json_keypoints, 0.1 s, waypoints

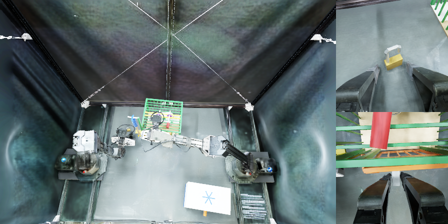R 132 63 162, 28 -3 -96, -8 -100 1, 12. L 221 265 11, 86 -12 -49, -14 -99 -1, 44. Camera -216 10 1234, 44 -1 -90, 1 -100 2
{"right": {"points": [98.5, 66.3, 277.2, 133.4, 79.0, 161.9, 130.8, 46.8, 162.1]}, "left": {"points": [117.4, 279.4, 69.5, 216.5, 233.7, 10.3, 225.4, 297.0, 10.7]}}

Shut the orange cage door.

{"right": {"points": [101.1, 63.5, 279.0, 137.1, 73.0, 164.0, 134.2, 43.1, 164.5]}, "left": {"points": [117.4, 279.2, 69.3, 216.4, 233.3, 9.9, 225.4, 296.5, 10.4]}}
